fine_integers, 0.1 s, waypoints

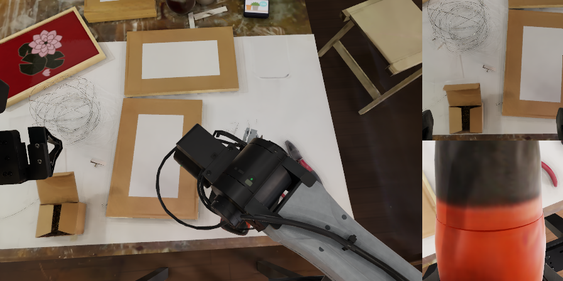R 198 -62 189, 8 -10 -99, -38 -92 6, 46. L 277 277 308, 47 -1 -88, 0 -100 1, 98. Camera 132 0 702, 34 -2 -94, -5 -100 0
19817,-6234,18883,29986,-5853,1558,4587,27703,27682,30836,30383,87,7589,9820

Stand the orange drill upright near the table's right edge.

21031,-5668,20688,30288,-6020,2637,4,27705,27682,30844,30382,87,7595,9820
